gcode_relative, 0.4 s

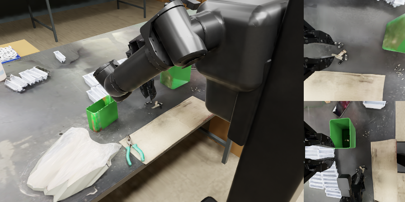R 454 -151 300, 8 10 -99, -5 99 9, 30. L 384 27 60, -9 -19 -98, -98 -17 12, 32. Camera -404 630 740, 64 -50 -58, -62 -79 0

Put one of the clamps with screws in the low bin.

T1 G91 G1 X0.0 Y0.0 Z0.0 A0.0 B0.0 C0.0 S30.7
T2 G91 G1 X13.4 Y11.9 Z-11.7 A8.6 B-4.0 C-4.3 S31.2
